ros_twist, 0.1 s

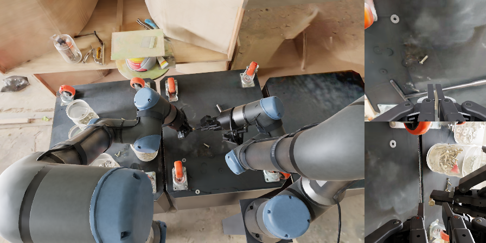R 362 -87 207, 16 70 -70, 0 70 71, 25. L 370 -39 177, 0 -44 -90, 100 0 0, 4. Camera -16 11 1074, 43 -3 -90, -10 -100 -2

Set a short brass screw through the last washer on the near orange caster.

right_twist: {linear: {x: 0.005, y: 0.038, z: -0.035}, angular: {x: 0.00, y: 0.00, z: 0.00}}
right_gripper: {position: 0.024}
left_twist: {linear: {x: 0.000, y: 0.000, z: 0.000}, angular: {x: 0.00, y: 0.00, z: 0.00}}
left_gripper: {position: 0.000}
